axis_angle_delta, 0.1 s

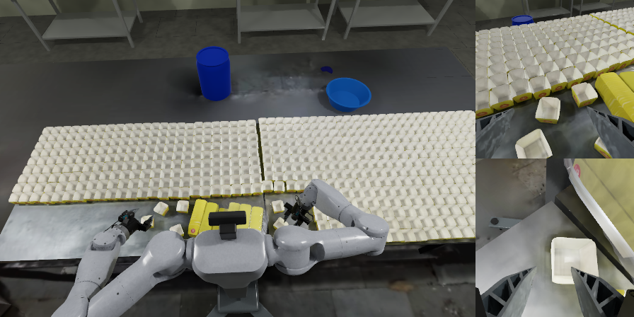R 215 -279 70, -30 41 -86, 67 73 11, 37. L 255 412 185, 76 -28 -58, -37 -93 -3, 83. Camera -189 -34 1304, 55 0 -84, -4 -100 -2

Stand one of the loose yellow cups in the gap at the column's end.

right position: -0.5 0.4 -1.0; rotation: 0.16 0.98 -0.11 0.5; gripper: 2.2
